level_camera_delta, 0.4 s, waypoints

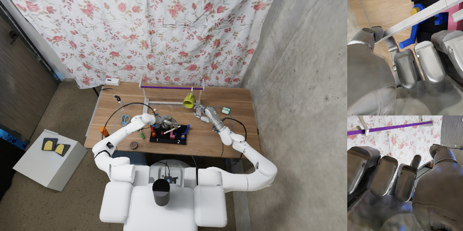R 146 1059 664, -82 41 41, -14 55 -83, 21, tips -60 -145 235, -56 -173 235, -29 -143 139, -8 -144 135, 11 -149 126. L 34 1247 633, 71 43 -56, 8 74 67, 2, tips -57 160 215, -58 172 217, -33 154 124, -12 156 120, 8 162 113. Camera 1420, 0 86 51, 100 0 0

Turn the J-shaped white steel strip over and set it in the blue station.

R607487524458521529503t500499500i500501500r500500500 L556536496550507525498t500499500i500501500
